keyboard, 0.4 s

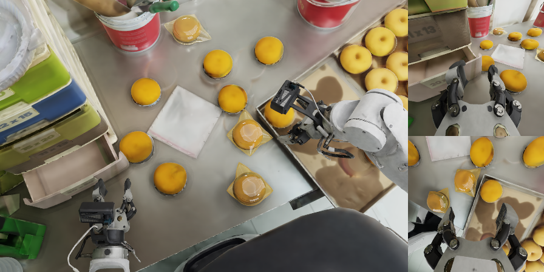R 212 870 291, -43 86 27, 56 2 83, 101. L -211 881 142, -4 14 99, 100 6 3, 47. Camera 1001, 0 96 28, 100 0 0

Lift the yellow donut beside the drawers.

R> a53 f12 s20 k5 q4 l6 x8 L> d52 f26 w1 k2 e15 j2 z23
